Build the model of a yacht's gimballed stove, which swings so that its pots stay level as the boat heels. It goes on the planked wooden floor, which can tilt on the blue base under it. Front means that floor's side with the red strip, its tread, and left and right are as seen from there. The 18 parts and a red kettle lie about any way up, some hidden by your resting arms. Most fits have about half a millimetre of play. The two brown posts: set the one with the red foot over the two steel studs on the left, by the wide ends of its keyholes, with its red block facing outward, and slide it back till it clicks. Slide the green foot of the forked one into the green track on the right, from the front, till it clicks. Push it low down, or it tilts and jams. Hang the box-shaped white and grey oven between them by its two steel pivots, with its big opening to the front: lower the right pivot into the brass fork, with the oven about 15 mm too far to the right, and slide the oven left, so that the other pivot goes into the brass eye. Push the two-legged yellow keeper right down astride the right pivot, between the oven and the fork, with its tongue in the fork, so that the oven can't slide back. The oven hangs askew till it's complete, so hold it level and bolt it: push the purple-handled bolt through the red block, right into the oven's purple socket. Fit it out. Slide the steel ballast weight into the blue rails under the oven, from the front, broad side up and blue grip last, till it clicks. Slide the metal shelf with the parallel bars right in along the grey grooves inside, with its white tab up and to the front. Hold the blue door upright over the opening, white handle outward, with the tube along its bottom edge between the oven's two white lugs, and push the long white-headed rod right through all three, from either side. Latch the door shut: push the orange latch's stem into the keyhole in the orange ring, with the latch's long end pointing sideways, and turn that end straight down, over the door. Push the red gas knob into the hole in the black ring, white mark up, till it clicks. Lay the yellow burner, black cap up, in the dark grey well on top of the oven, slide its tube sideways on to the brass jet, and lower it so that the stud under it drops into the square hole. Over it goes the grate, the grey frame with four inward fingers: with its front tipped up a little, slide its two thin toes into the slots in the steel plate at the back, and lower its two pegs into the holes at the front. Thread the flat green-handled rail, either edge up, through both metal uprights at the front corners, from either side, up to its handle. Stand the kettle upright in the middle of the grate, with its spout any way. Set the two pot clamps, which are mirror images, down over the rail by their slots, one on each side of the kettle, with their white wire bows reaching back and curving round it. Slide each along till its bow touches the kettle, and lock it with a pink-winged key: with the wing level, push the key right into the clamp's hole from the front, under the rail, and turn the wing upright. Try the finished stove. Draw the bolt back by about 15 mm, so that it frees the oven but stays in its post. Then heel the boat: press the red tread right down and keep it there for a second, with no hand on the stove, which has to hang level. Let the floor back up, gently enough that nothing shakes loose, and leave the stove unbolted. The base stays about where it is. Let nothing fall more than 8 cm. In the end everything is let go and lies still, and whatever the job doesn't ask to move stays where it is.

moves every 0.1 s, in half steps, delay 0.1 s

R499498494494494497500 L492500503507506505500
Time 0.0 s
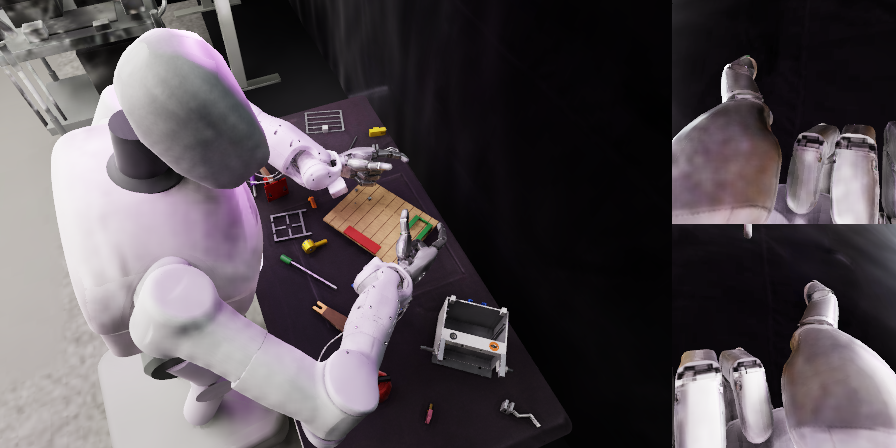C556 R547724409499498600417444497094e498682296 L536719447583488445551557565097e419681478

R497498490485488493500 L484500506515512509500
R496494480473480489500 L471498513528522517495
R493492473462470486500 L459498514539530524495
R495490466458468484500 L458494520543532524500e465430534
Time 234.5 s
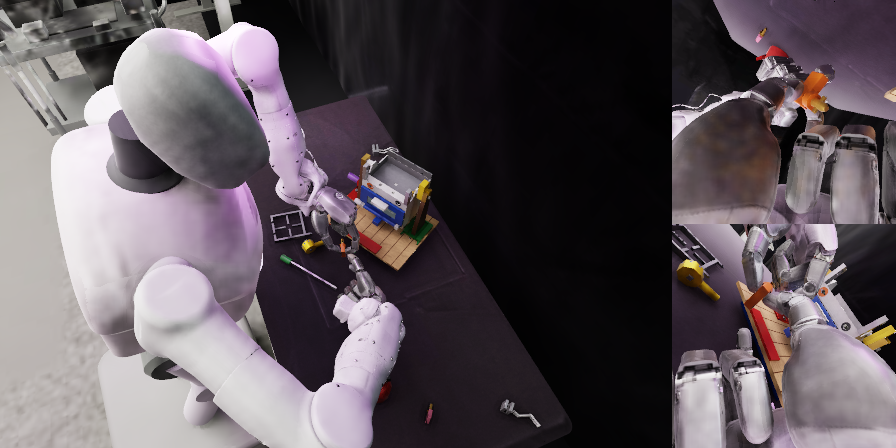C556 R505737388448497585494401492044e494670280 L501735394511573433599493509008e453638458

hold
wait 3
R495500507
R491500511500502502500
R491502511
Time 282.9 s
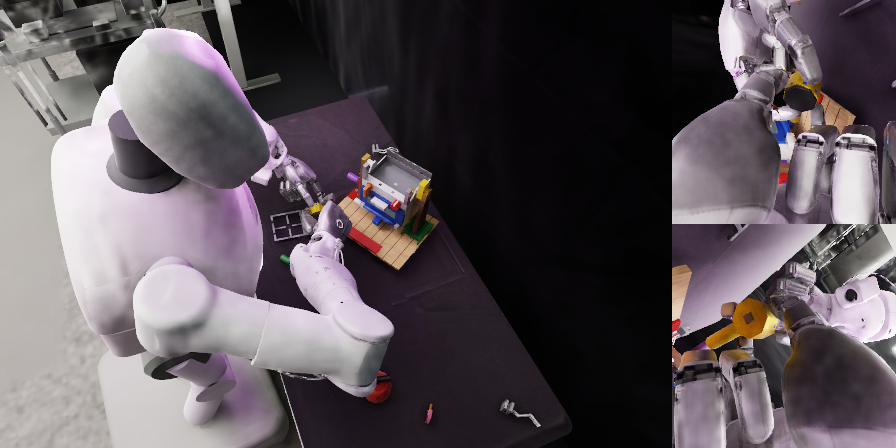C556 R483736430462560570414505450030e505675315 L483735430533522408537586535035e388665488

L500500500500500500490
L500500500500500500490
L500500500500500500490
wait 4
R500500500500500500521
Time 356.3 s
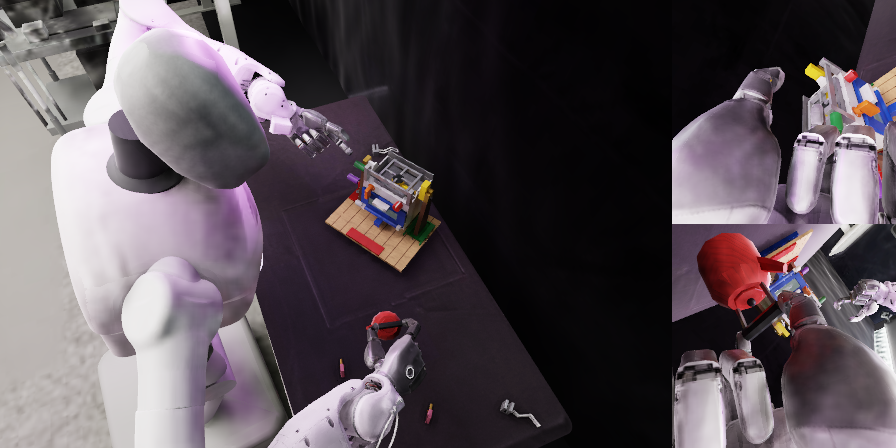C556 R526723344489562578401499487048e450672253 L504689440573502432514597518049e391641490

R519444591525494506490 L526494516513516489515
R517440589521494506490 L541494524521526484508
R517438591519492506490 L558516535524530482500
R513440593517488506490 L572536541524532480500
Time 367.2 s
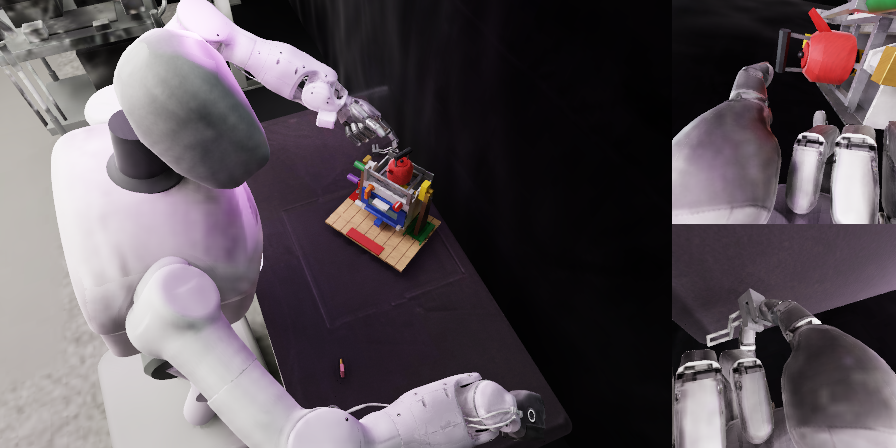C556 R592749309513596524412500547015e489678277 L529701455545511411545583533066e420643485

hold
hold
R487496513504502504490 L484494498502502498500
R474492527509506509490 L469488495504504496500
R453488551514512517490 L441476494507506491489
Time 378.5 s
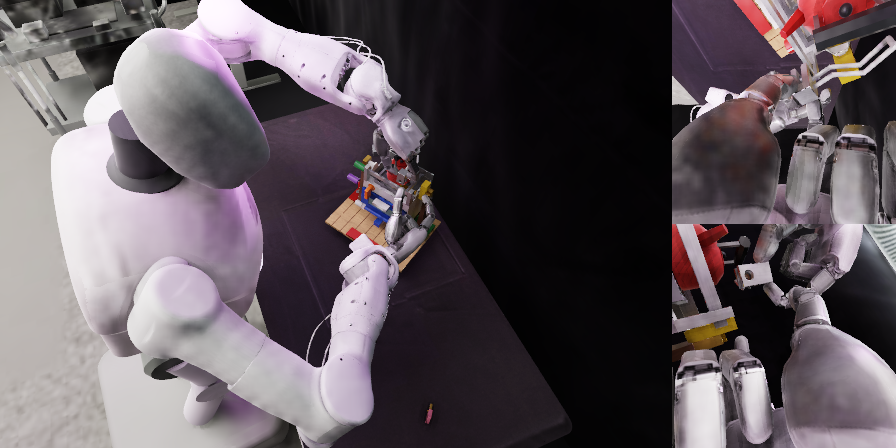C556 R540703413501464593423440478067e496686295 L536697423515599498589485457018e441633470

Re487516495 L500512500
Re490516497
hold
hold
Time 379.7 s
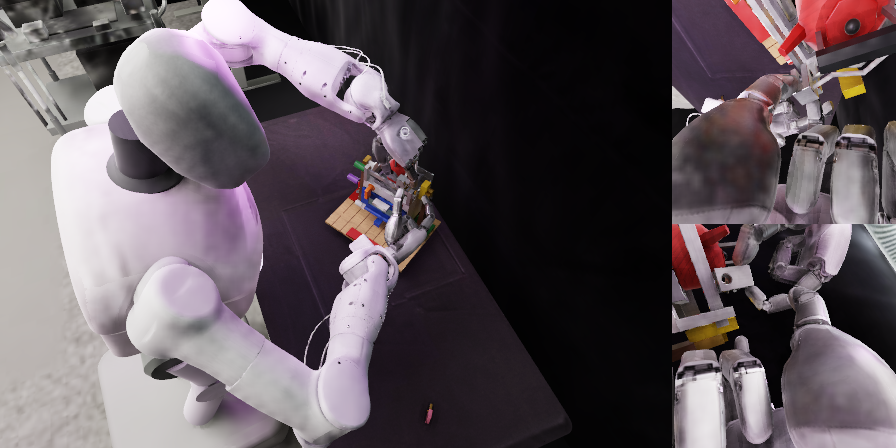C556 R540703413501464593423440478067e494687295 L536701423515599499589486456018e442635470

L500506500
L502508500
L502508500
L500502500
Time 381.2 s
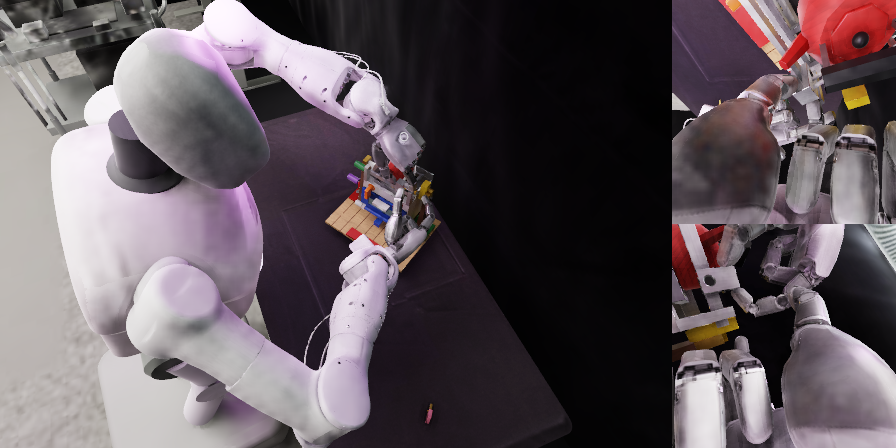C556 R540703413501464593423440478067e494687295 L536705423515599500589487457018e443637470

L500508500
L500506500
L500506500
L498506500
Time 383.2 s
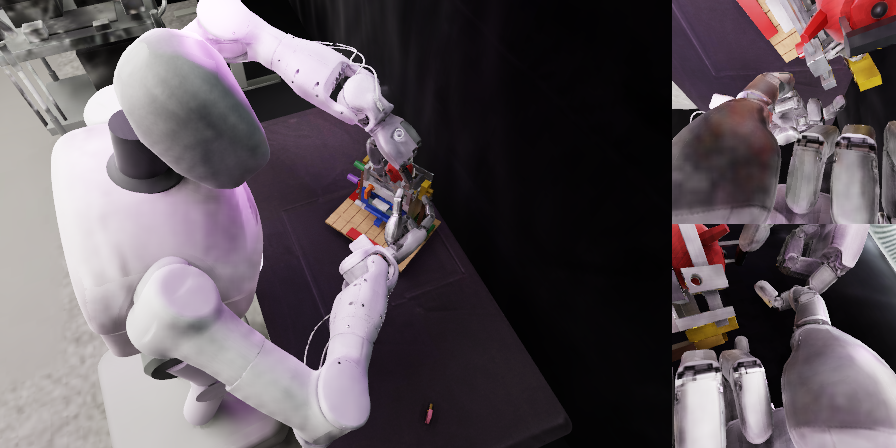C556 R540703413501464593423440478067e494687295 L532700421515599500589486457025e439633472

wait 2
L497488512494494501500
L497476528488486499500
L496454559476472498500
L494438579468462499500
L493448591466456499500
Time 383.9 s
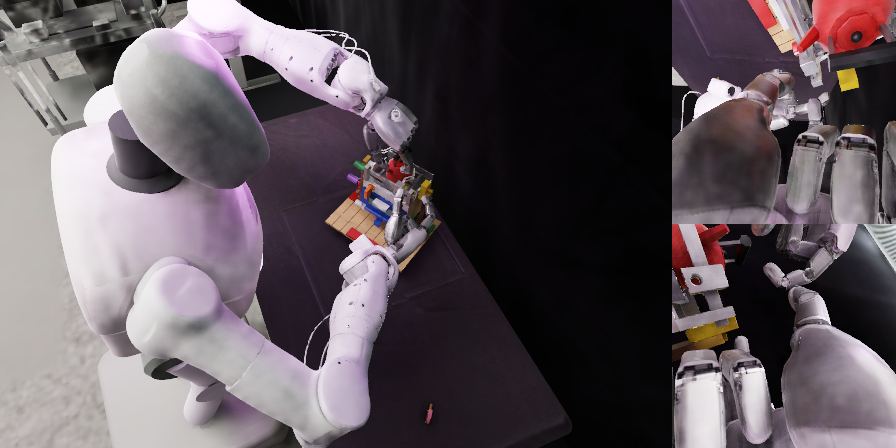C556 R540703413501464593423440478067e494687295 L532692429516598489594481473025e433634477

L491462593464452497500
L491494591468450497500
L492518587472448499500
L493530569478456500512
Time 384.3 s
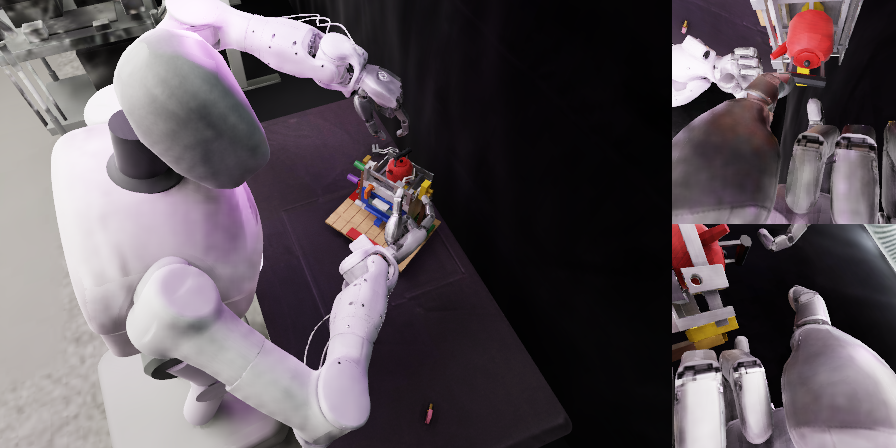C556 R540703413501464593423440478067e494687295 L530688450526592471596478518025e419638485

L493530555484466500512
L492540565482458500506
L492548581480446500500
L491548577484448502506
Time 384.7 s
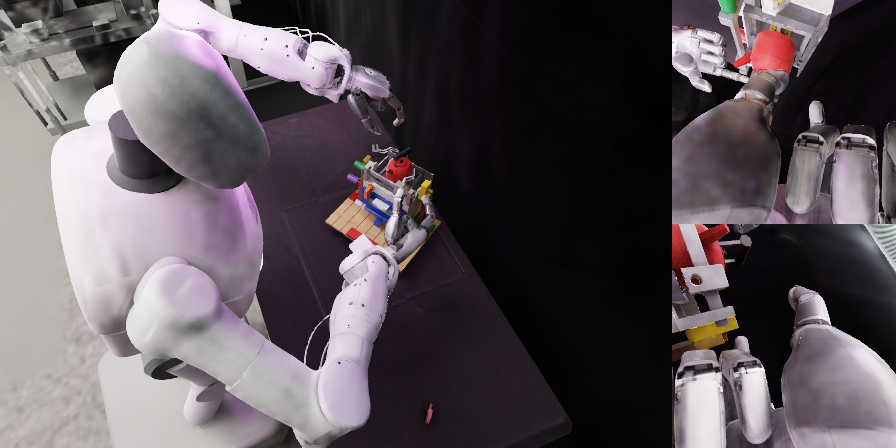C556 R540703413501464593423440478067e494687295 L529695462535588469587482546036e413643487

L492542565486452501506
L492542561488454501508
L492546561488454501506
L494564565488450503500
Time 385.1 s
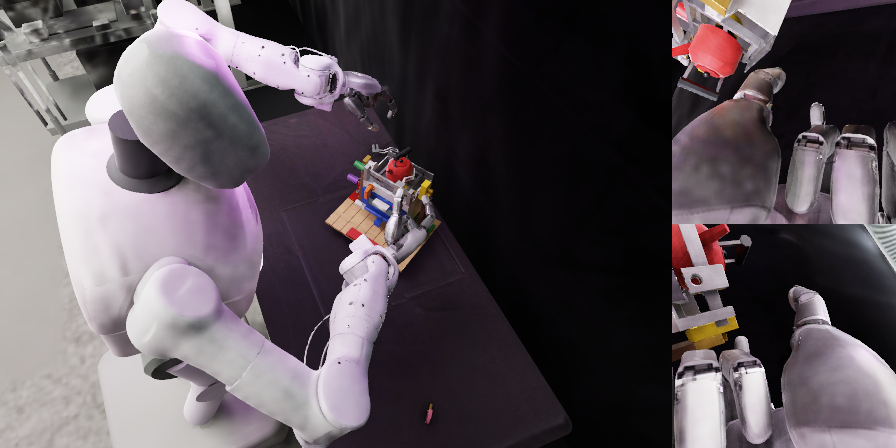C556 R540703413501464593423440478067e494687295 L528704477545586474564489576044e410647488

L494580567490448503500
L493590557494456503500
L495596549494462503500
L494598545494462505500e552524481
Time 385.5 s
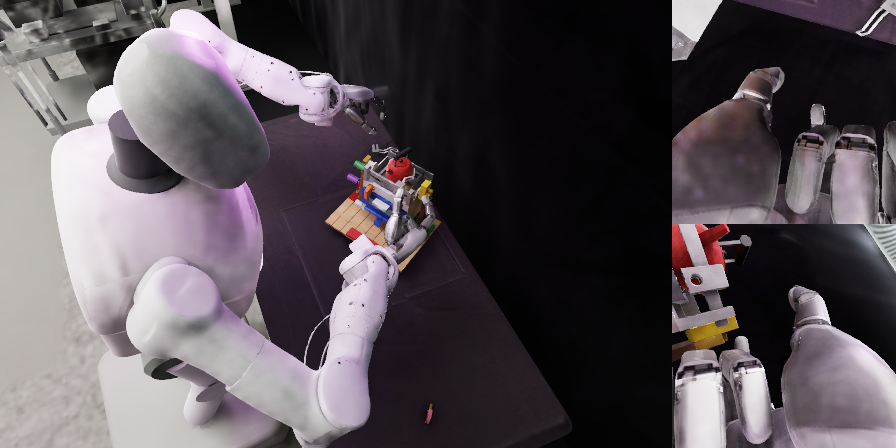C556 R540703413501464593423440478067e494687295 L526721490551585486534495594045e415653487

L494598543496462504500e560522474
L498592542498464502500
L496598543496464502500
L497572530496472502500
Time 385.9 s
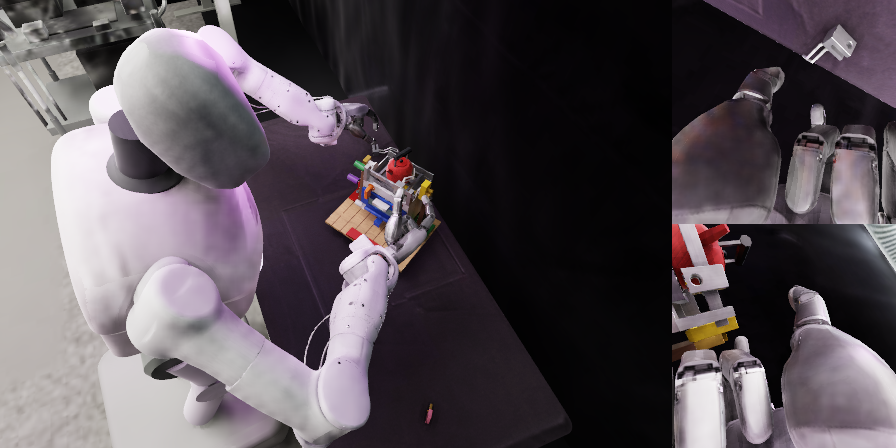C556 R540703413501464593423440478067e494687295 L525742501551586498506499600045e426660482

L500548516498482502500e536520474
L501522508500492500500
L502506500
hold
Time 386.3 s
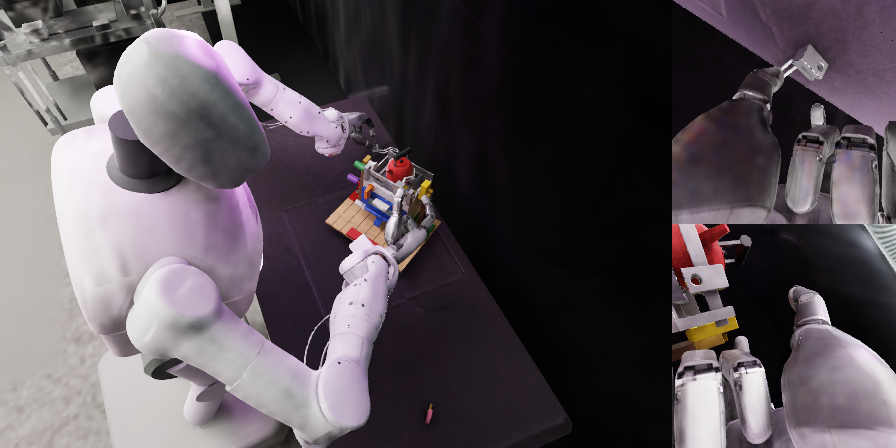C556 R540703413501464593423440478067e494687295 L525750504550587503495500600045e432665477

hold
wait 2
L506520499
L512540501500500502500
L514544497500500502493
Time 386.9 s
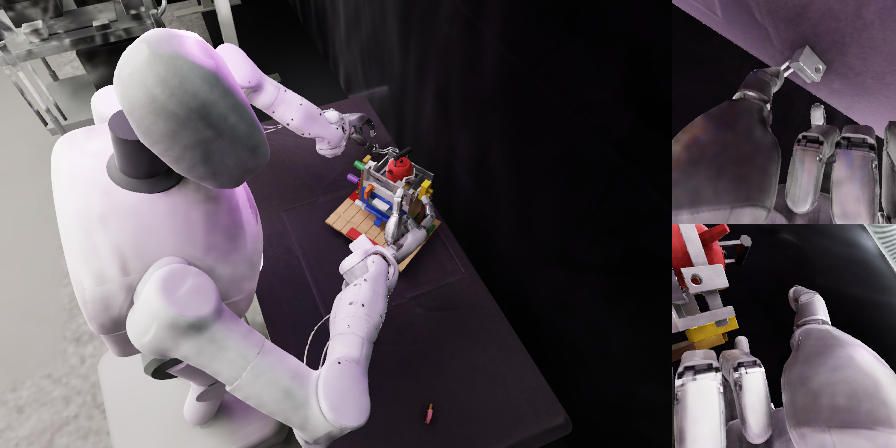C556 R540703413501464593423440478067e494687295 L526753505550586503494500600045e433667476

L514540497500500502493
L510530497e524518474
L508520497e520508480
L506506499
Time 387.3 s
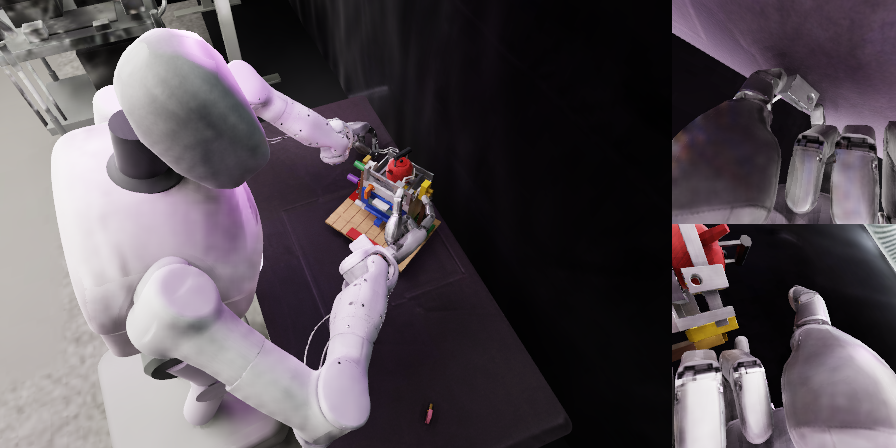C556 R540703413501464593423440478067e494687295 L528761504549587503494500600041e438673471

L502504498
hold
hold
hold
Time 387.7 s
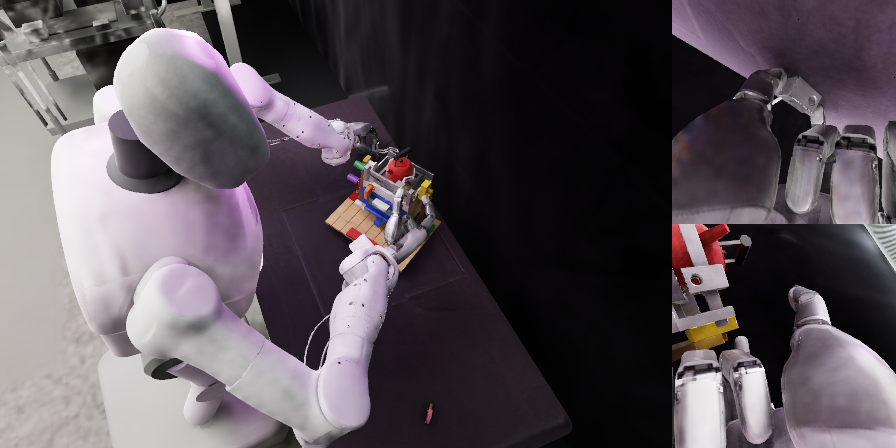C556 R540703413501464593423440478067e494687295 L529761504549587503494499600041e439673469

L500500500500500500479
L500500500500500500479
L498500500500500500493
L498500500500500500493
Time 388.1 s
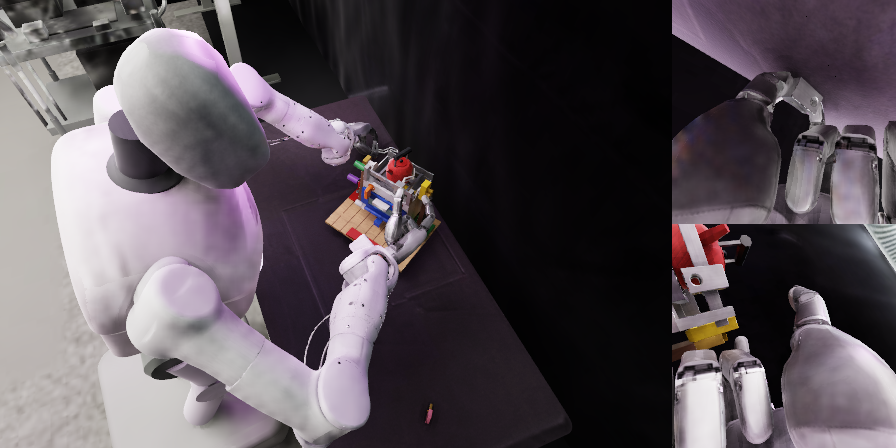C556 R540703413501464593423440478067e494687295 L529761504549587503494499600029e439673469

L500500500500500500493
L500496500
L500490500
L500480502
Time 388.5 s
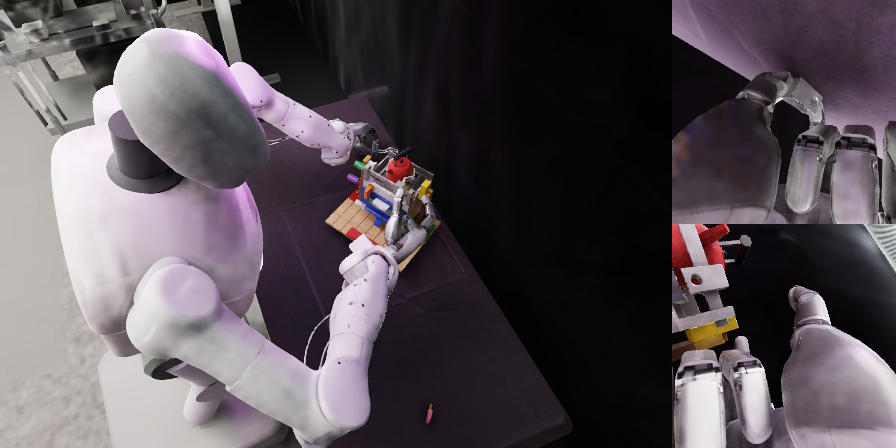C556 R540703413501464593423440478067e494687295 L529761504549587503494500600029e439672470

L500472502
L500464502e503458512
L500458502e505450512
L502472502
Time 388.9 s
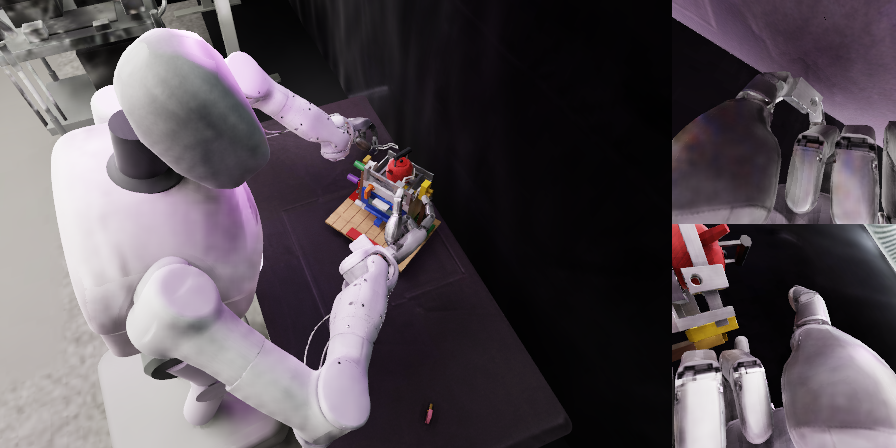C556 R540703413501464593423440478067e494687295 L529755504549587503494500600029e439667472

L500492504
hold
hold
hold
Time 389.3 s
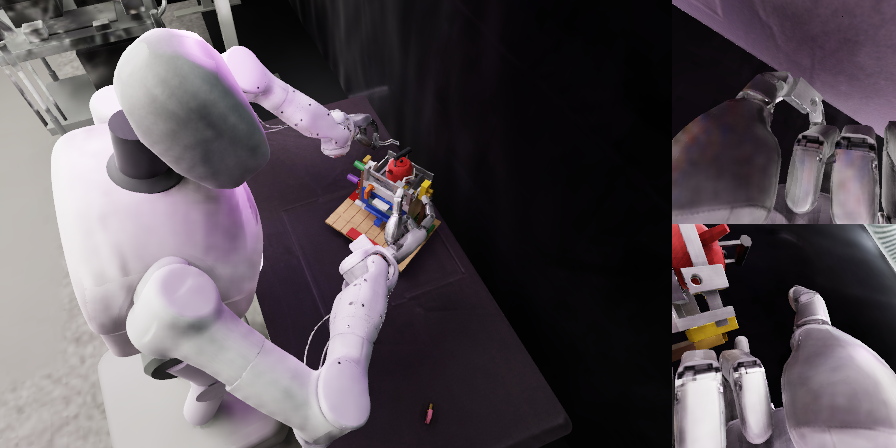C556 R540703413501464593423440478067e494687294 L529752505549587503494499600029e438663473

hold
R500504496490496497500 L499488486492502499490
R497508490481490494500 L499476472486504497490
R494512480465482487495 L498450454473508495490
R492516475450474485495 L496432434461510494490
R493516469448472483494 L493420432461508490490e457434532
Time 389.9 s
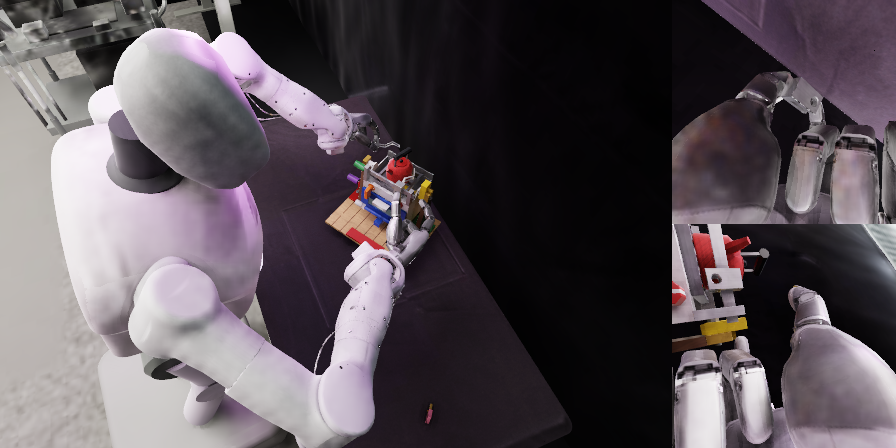C556 R538706410486490599421441483065e496678289 L528743494551584483500520598029e432656479

R491516471448472481500 L491422433461506488490e456442526
R491516471448472481494 L490422435460504486490
R491516471448472481500 L490420435460500486490
R491518471446472481494 L490420437461496488490
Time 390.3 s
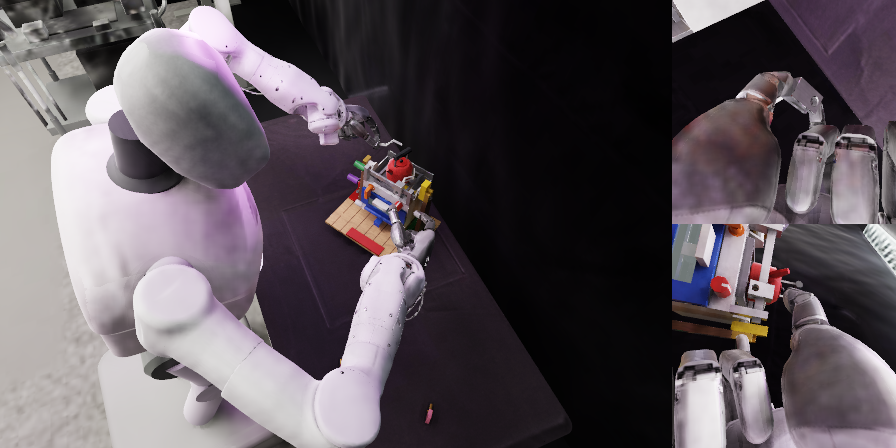C556 R536710404469526591417446487057e498667285 L526729480557572461506544589029e423647484

R491516473446470481500 L490420437461496488490
R491516473448470483494 L488420435463494488490e461476512
R491516473448472483500 L490420435463492488490e467476507
R489516473448472481494 L489426431467496487490
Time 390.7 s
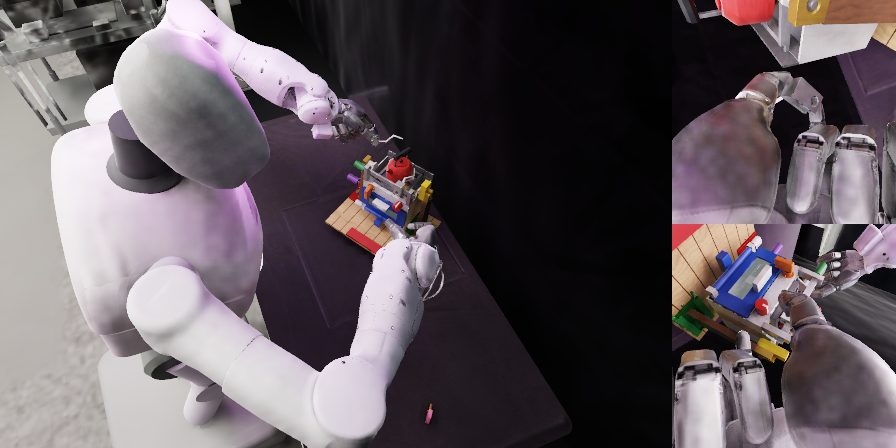C556 R533714398458563565413453489048e500658286 L524712466564552444508568573029e414644487

R490516475448470481500 L487430427469498489490
R490518475446470481495 L485436423471500489490
R490518475446472481500 L484440421473502487490
R490518475448472483494e516424567 L484456413482506498490
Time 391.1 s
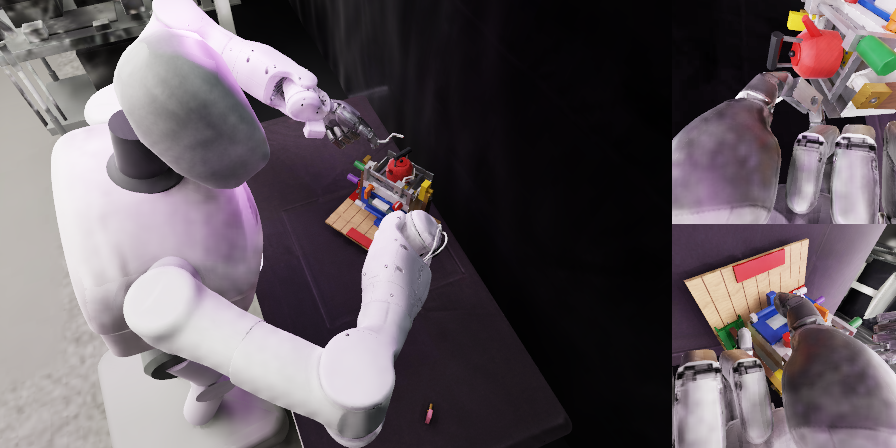C556 R531719392459588524409461487039e503650294 L521697449569532435514582555029e409642488

R489518473448470483500e510398585 L487468407491512507490
R486532477462478486500 L490490398500516518490
R480550482477486490500 L490510398507518527490
R487536489490494497500e501480532 L492530400503516528490e579454464
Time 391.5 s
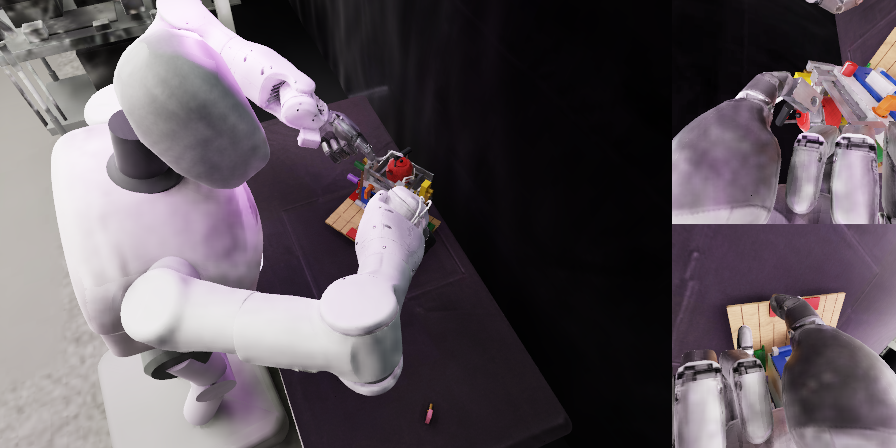C556 R528725386468594488408466482033e506636307 L518693429559534427511586549029e414640486

R496508498e496472524 L497544408497512528490e582464458
L506560419487502531490
L511572425477494536490
Re494474521 L511578429473490537490e574528457
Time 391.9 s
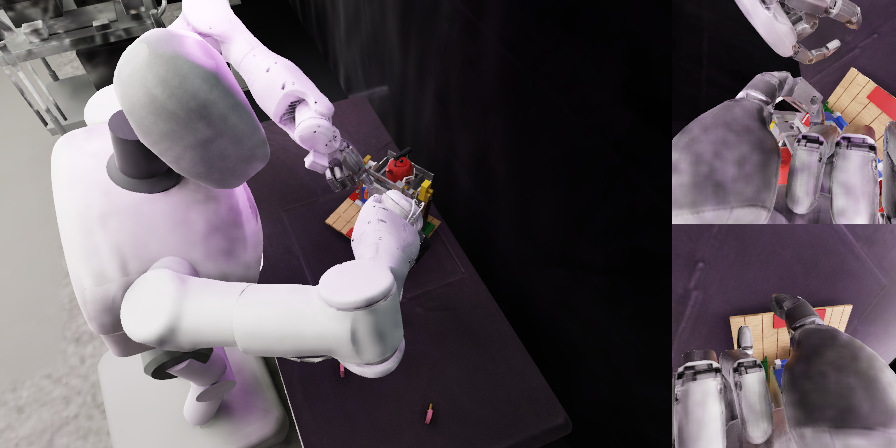C556 R527728386469594485408466482033e505633311 L519704410547541422493590543029e431637479

Re493466527 L511580431473486535490e570530453
L513580430475482531490
L511580431475480529490
Re489466529 L510580433476478526490
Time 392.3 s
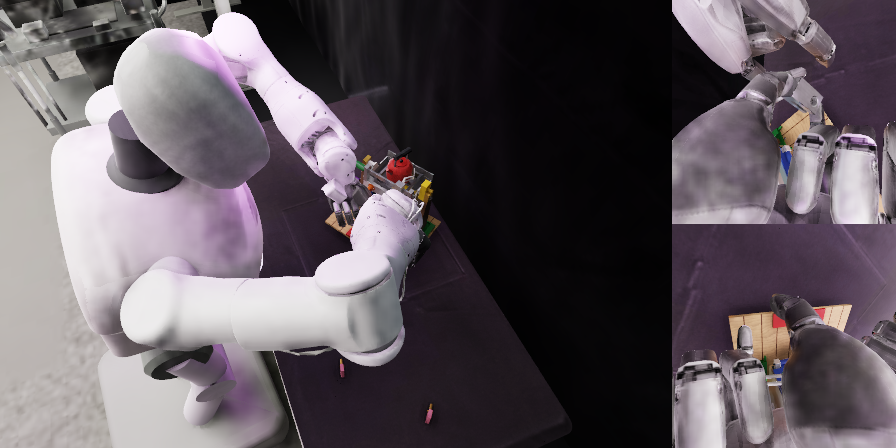C556 R527728386469594485408466481033e505630314 L522721396547537420466591522029e444647470

Re486458540 L510582433476476524490e539564450
R504498500 L507560447482482518490e530540459
L504538461489488511490
Re490476525 L502518484496494504490
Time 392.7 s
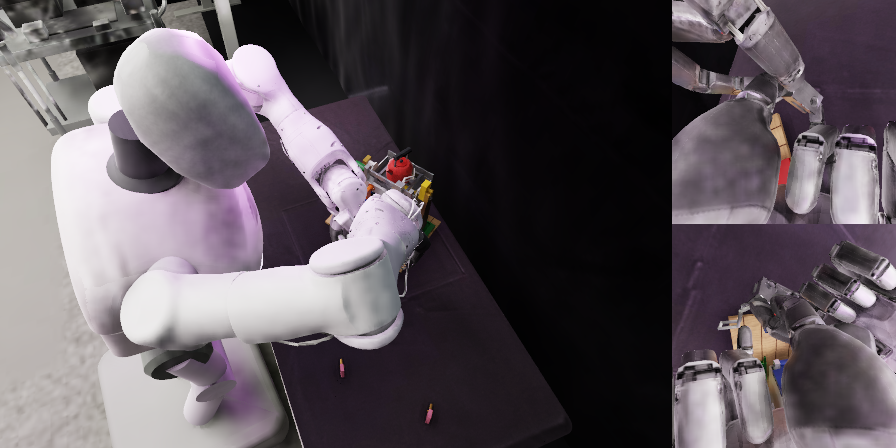C556 R527728386468594485408466481033e504626317 L524735384554532422450587502029e451658462

Re490476525 L500506496
hold
hold
hold
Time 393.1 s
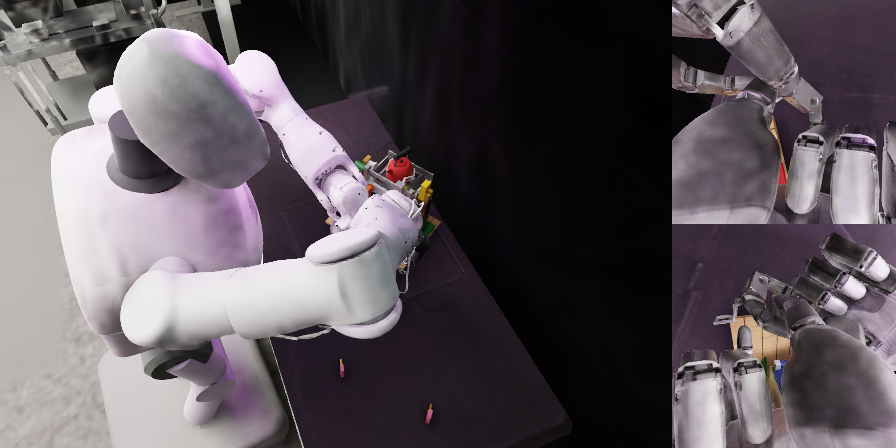C556 R527728386468594485408466481033e503624319 L524736383554532423449586500029e451660460

hold
hold
hold
hold
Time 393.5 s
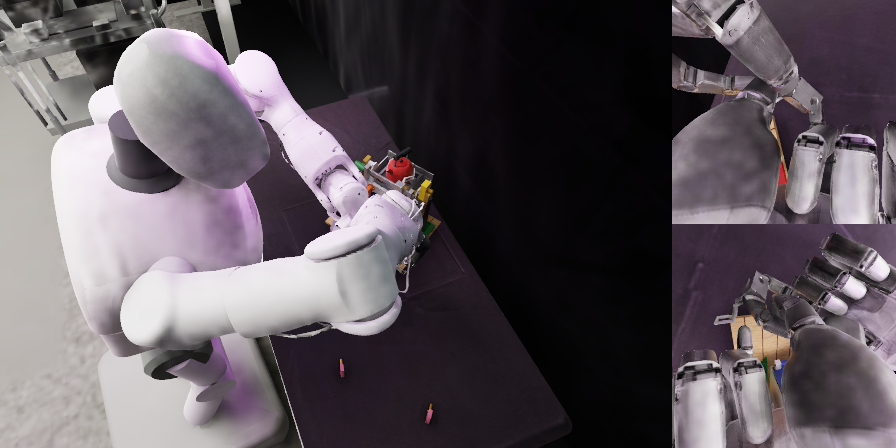C556 R527728386468594485408466482033e502623320 L524736383554532423449586500029e451660460

hold
R498506500
R496512498
R496516498498500502500e494490525
R496514498e493486533
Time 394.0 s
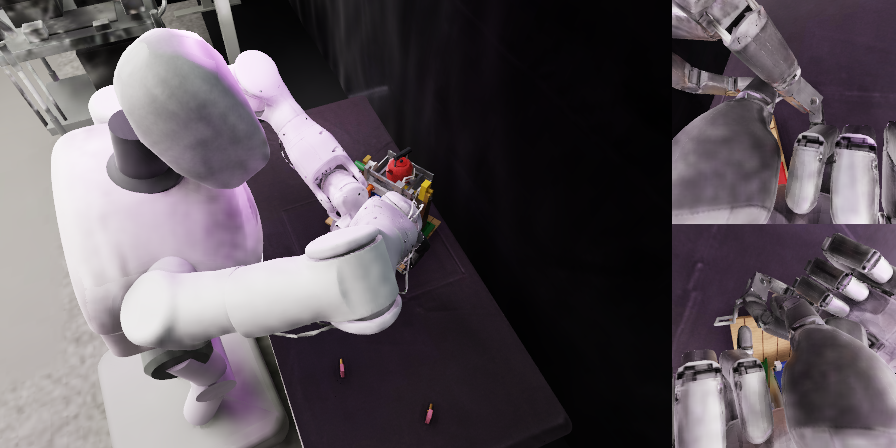C556 R527729385468594485408466482033e502623321 L524737383554533423449586500029e451660460

R496508498
R496508498
R496510498
R496510498e492490523
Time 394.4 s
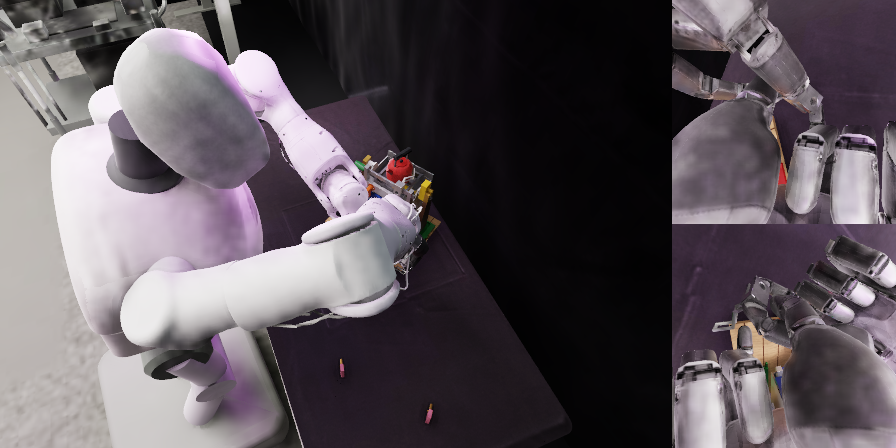C556 R526731385468593485408465482033e502622325 L524737383554532423449586500029e451660460

R496508496e491486527
R496506498
R496508498
R496508498
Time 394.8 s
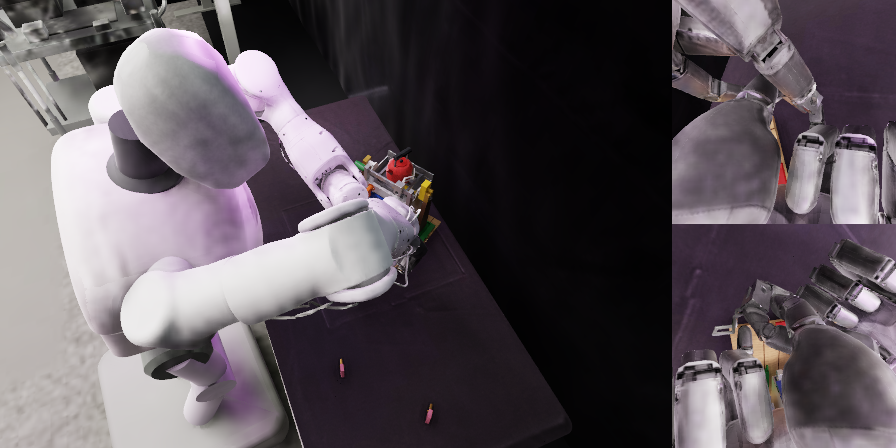C556 R526733385468593485408465482033e501620328 L524737383554532423449586500029e451660460

R498506498e494494519
R498506498498500502492e492492521
R496506500500500502492
R496508498
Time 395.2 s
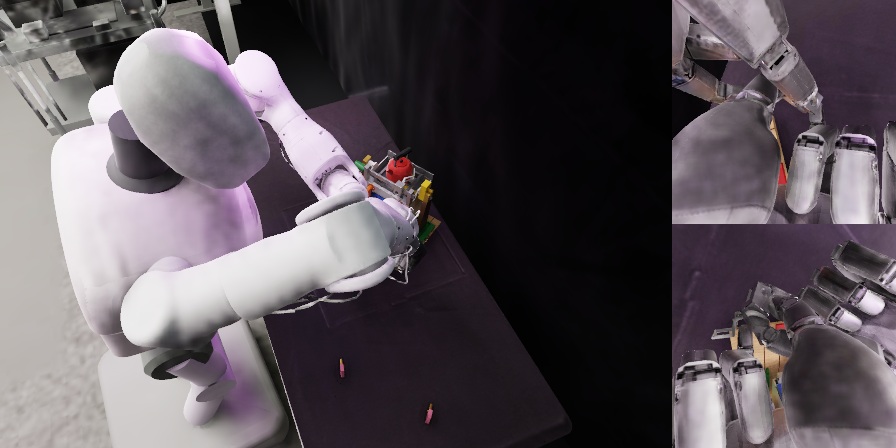C556 R525734385467593485408465482027e500620330 L524737383554532423449586500029e451660460

R496508496
R496508496e495496515
R496508498e496496517
R498504500
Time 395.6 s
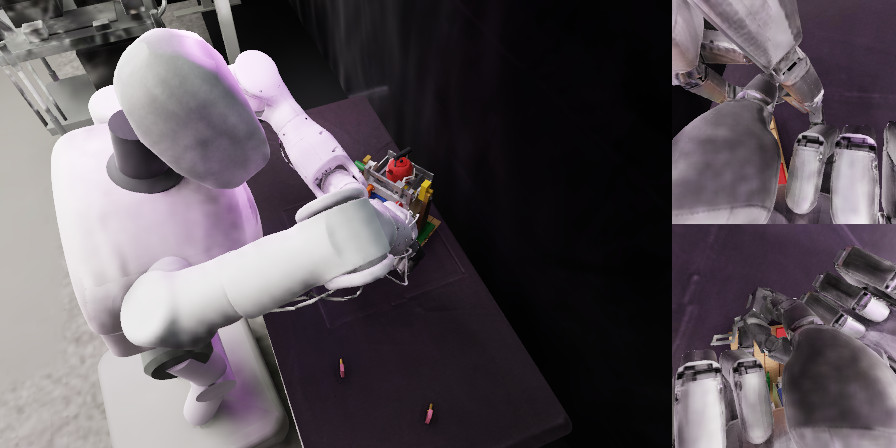C556 R525736384467593485408464482025e500620332 L524737383554532423449586500029e451660460

hold
hold
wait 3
R498500500498500500483
R500500500498500500483
